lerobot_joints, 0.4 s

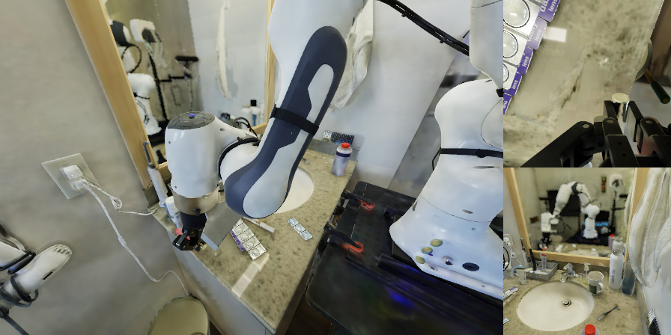R joints 33 31 5 -124 -21 162 46, 468 368 38, 16 3 -99, -17 99 1, 16. Camera 181 502 440, 54 -68 -51, -79 -62 0
{"j1.pos": 32.8, "j2.pos": 30.5, "j3.pos": 4.6, "j4.pos": -123.7, "j5.pos": -21.4, "j6.pos": 161.7, "j7.pos": 45.8, "grip.pos": 19}

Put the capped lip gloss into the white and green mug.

{"j1.pos": 31.6, "j2.pos": 9.3, "j3.pos": 6.0, "j4.pos": -137.7, "j5.pos": -23.0, "j6.pos": 153.2, "j7.pos": 39.3, "grip.pos": 0}
